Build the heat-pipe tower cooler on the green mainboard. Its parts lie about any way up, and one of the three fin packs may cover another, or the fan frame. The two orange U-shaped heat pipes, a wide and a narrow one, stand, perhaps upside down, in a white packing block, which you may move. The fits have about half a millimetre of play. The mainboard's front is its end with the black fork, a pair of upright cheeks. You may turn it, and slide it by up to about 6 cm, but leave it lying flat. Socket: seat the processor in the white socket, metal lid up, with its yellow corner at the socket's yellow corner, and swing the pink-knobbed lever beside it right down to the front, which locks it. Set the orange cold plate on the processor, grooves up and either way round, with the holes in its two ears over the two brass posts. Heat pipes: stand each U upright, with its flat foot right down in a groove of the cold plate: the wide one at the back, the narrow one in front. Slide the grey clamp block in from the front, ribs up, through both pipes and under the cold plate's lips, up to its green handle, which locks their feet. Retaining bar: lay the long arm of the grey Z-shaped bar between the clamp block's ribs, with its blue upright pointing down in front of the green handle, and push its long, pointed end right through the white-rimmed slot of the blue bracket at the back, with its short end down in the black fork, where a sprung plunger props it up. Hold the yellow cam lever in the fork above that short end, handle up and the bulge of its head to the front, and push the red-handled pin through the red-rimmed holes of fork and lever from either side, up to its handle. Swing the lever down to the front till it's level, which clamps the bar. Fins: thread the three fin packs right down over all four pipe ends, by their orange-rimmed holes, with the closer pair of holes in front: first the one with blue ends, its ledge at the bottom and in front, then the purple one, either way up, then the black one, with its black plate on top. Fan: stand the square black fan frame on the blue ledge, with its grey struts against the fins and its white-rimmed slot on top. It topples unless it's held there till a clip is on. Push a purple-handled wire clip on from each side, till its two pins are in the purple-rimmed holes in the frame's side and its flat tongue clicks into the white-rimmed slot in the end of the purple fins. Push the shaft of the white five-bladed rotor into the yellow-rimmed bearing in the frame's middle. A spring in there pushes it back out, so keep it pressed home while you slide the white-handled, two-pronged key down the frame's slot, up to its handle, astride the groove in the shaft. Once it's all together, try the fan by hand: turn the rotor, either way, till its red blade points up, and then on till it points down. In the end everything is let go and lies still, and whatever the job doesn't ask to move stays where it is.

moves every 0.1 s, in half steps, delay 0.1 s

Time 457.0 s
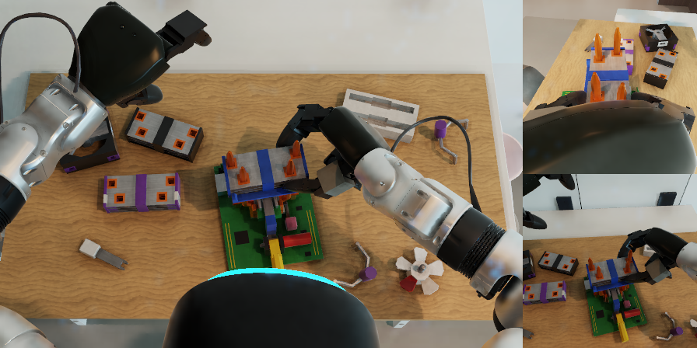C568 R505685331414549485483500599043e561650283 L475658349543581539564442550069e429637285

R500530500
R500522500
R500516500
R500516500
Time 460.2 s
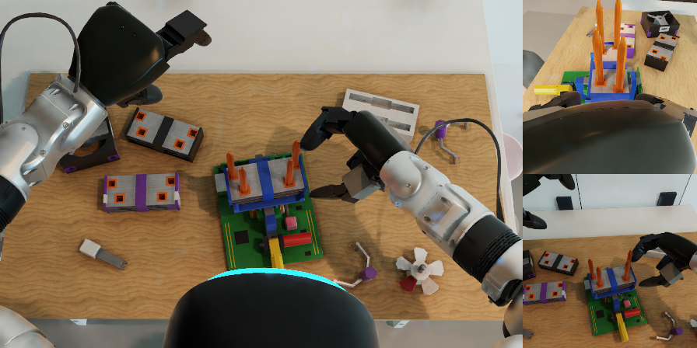C568 R512689333415550484482500598055e564650281 L475658349543581539564442550069e429637285

R501496502
hold
hold
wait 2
L485520491490490497488
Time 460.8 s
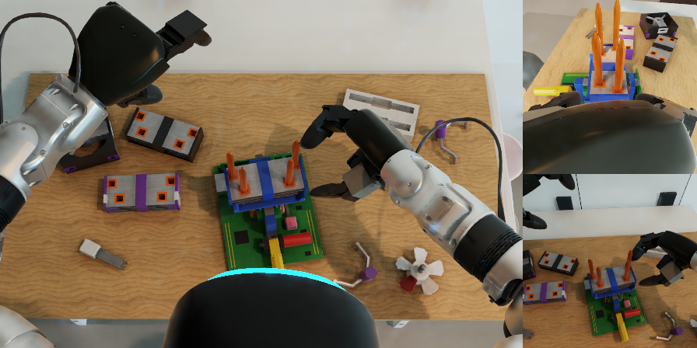C568 R513689333415550485482500598055e564650281 L475658349543581539564442550069e428637284

L468540482479480493488
L460550476471474490493
L462550474470472488500
L462550474470472488500
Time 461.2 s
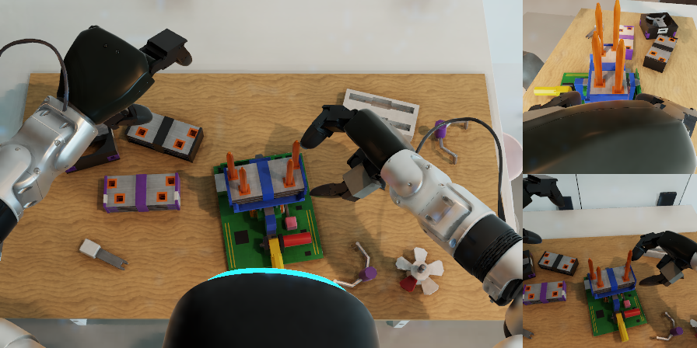C568 R513689333415550485482500598055e564650281 L468666345542585532554448567062e426638280

L460550476470472488500
L460550476470472488500
L460552476470470488500
L459554474471470490500
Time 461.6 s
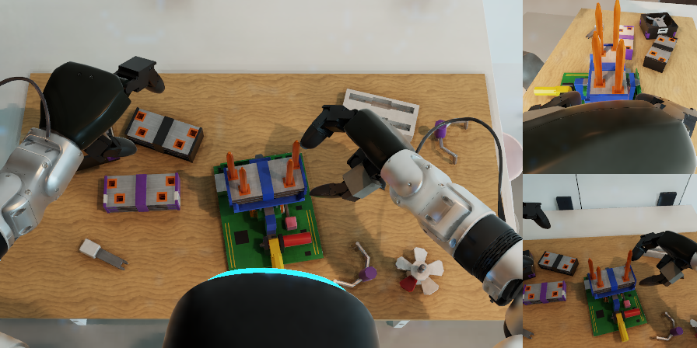C568 R513689333415550485482500598055e564650281 L461676341543587523537459584062e424639276

L458554472470470491500
L456556474470472491500
L456556474468472489500
L453560471467472491500
